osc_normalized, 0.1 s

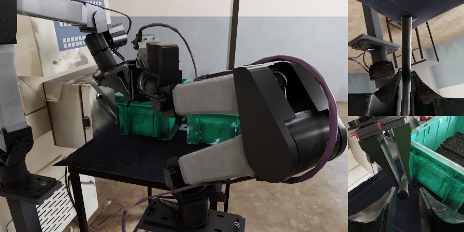R 217 -19 230, 73 68 0, 68 -73 0, 26. L 250 22 200, -4 -48 -88, 82 -52 25, 10. Camera -418 -317 424, 89 27 -37, 29 -96 -1

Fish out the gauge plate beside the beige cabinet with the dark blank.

[0.000, 0.000, 0.000, 0.000, 0.000, 0.000, 0.40, 0.000, 0.000, 0.000, 0.000, 0.000, 0.000, 1.00]
